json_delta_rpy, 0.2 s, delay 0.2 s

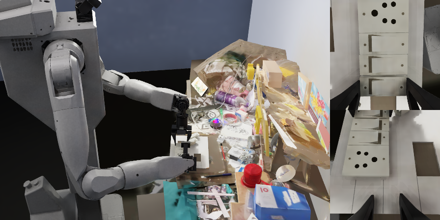R 494 -156 17, 18 71 -69, 97 -24 1, 31. L 505 -15 30, -9 -33 -94, -97 25 0, 55. Base. Camera 136 -1534 1307, 15 81 -56, 98 -18 0

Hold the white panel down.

{"right": {"position": {"x": -0.1, "y": 0.1, "z": 0.4}, "grip": 0.34}, "left": {"position": {"x": -0.3, "y": -0.4, "z": -0.5}, "grip": 0.49}}
